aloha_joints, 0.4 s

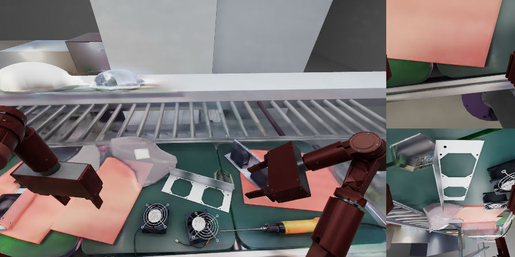R joints 161 -105 -62 -101 15 132 105, 574 -192 133, 20 61 -77, -95 32 0, 92. L joints 3 70 -51 -112 -66 133 -62, 500 316 148, 6 0 -100, -10 -99 0, 92. Base. Head 0 38. Camera 252 1 608, 79 0 -62, -1 -100 0
[0.054, 1.227, -0.887, -1.958, -1.144, 2.315, -1.079, 1.00, 2.810, -1.830, -1.090, -1.761, 0.260, 2.296, 1.838, 1.00, 0.000, 0.000, 0.000, 0.000, 0.671]

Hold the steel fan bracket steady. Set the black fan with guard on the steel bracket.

[0.054, 1.227, -0.887, -1.958, -1.143, 2.315, -1.078, 0.99, 2.809, -1.830, -1.090, -1.762, 0.260, 2.297, 1.838, 1.00, 0.020, 0.002, 0.000, 0.000, 0.669]
